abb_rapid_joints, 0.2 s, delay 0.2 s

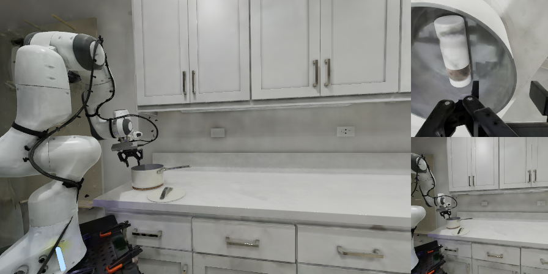R joints 90 -8 -41 -146 -18 157 3, 337 401 139, 22 22 -95, -85 51 -9, 60. Camera 58 -678 342, 62 78 -4, 78 -62 -2
MoveAbsJ [90.1,-8.1,-41.4,-146.2,-17.8,157.3,2.5], vmax, fine, tool0;
g_MoveTo 60.4;

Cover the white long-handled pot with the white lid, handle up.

MoveAbsJ [88.0,-14.6,-45.8,-138.7,-12.5,137.8,-1.3], vmax, fine, tool0;
g_MoveTo 65.5;
